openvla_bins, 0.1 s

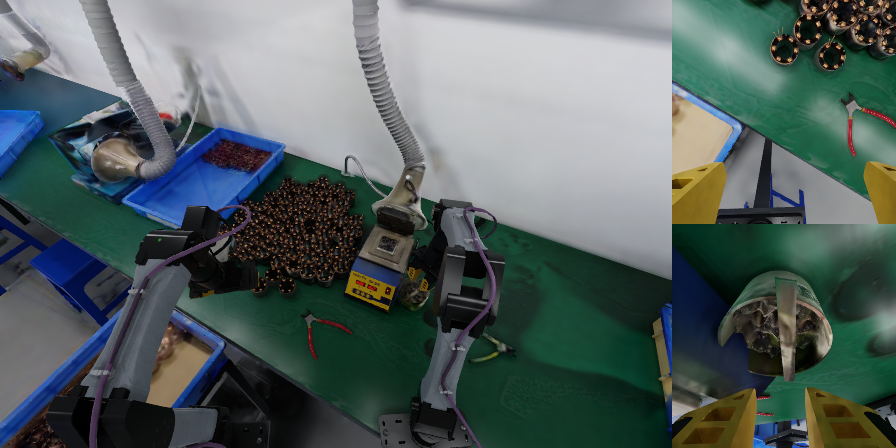R 231 161 862, -25 77 59, 59 60 -54, 26. L -240 142 713, 10 43 90, 99 -17 -3, 84. Camera 855, -2 -67 -74

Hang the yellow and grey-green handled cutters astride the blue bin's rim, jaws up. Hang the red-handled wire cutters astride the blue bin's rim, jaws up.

142 132 121 131 143 139 97 144 136 139 120 122 120 222
